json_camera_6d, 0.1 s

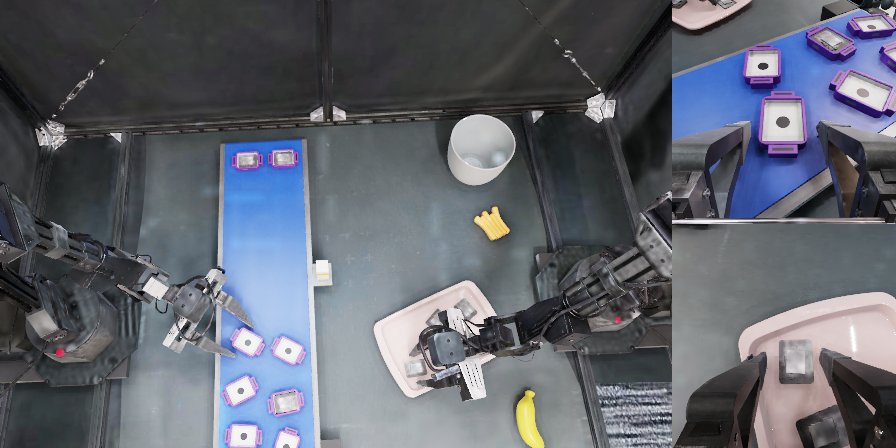R 148 256 978, -71 41 57, -19 -89 41, 41. L -171 202 972, 76 57 31, -48 81 -34, 52. Camera 1019, 0 -39 -92
{"right": {"position": [0.148, 0.256, 0.978], "rotation": [-0.674, -0.183, -0.716, -0.188, -0.895, 0.405], "gripper": 0.041}, "left": {"position": [-0.171, 0.202, 0.972], "rotation": [0.446, -0.110, -0.888, -0.476, 0.811, -0.340], "gripper": 0.052}}

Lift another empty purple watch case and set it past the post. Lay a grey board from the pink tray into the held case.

{"right": {"position": [0.152, 0.255, 0.982], "rotation": [-0.682, -0.180, -0.709, -0.186, -0.894, 0.407], "gripper": 0.041}, "left": {"position": [-0.170, 0.201, 0.974], "rotation": [0.446, -0.107, -0.889, -0.475, 0.813, -0.336], "gripper": 0.053}}
